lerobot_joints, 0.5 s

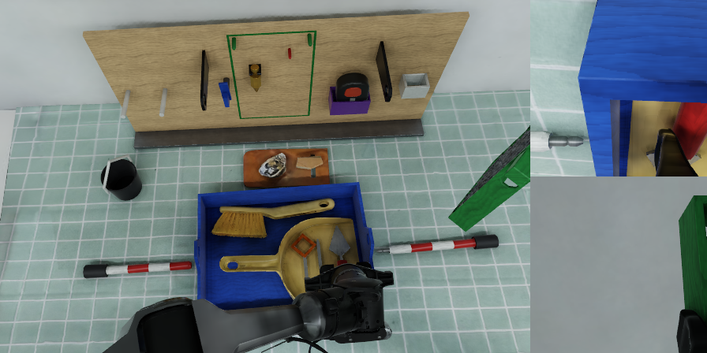R joints -51 61 -63 85 62 21, 310 -362 457, 98 21 -4, -8 19 -98, 5. L joints -75 126 -92 30 54 86, 221 -117 39, 43 -2 -90, -5 100 -5, 35. Camera 12 -9 858, 45 3 -89, 0 -100 -4
{"right_j1.pos": -51.3, "right_j2.pos": 60.9, "right_j3.pos": -62.9, "right_j4.pos": 85.0, "right_j5.pos": 62.4, "right_j6.pos": 20.8, "right_grip.pos": 5, "left_j1.pos": -74.7, "left_j2.pos": 126.3, "left_j3.pos": -92.0, "left_j4.pos": 30.4, "left_j5.pos": 53.8, "left_j6.pos": 86.4, "left_grip.pos": 34}

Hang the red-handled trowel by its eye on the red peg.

{"right_j1.pos": -51.3, "right_j2.pos": 60.9, "right_j3.pos": -62.9, "right_j4.pos": 85.0, "right_j5.pos": 62.4, "right_j6.pos": 20.8, "right_grip.pos": 0, "left_j1.pos": -74.4, "left_j2.pos": 127.7, "left_j3.pos": -90.8, "left_j4.pos": 31.6, "left_j5.pos": 50.3, "left_j6.pos": 84.5, "left_grip.pos": 35}
